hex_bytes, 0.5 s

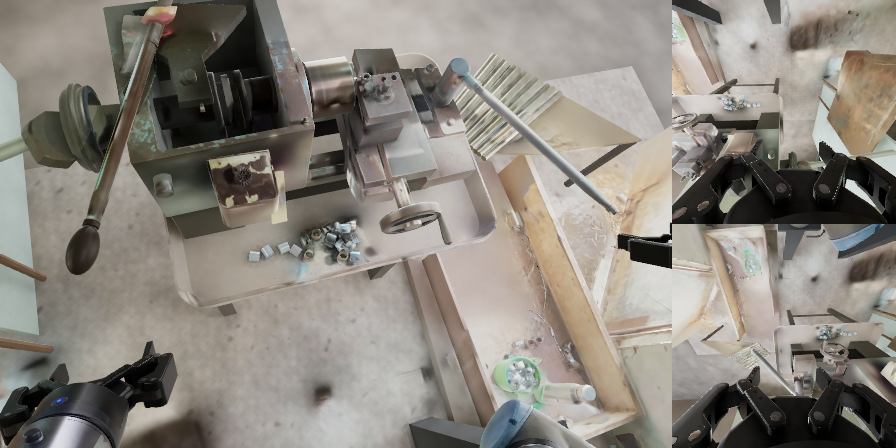R 529 590 201, -12 89 43, -98 -2 -22, 88. L -180 579 22, -14 87 47, -97 -2 -24, 88. Camera 1795, 12 94 32, 99 -13 0

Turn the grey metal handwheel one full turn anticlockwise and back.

8238898FA78D73F8F257A7948318028437B483D4A3
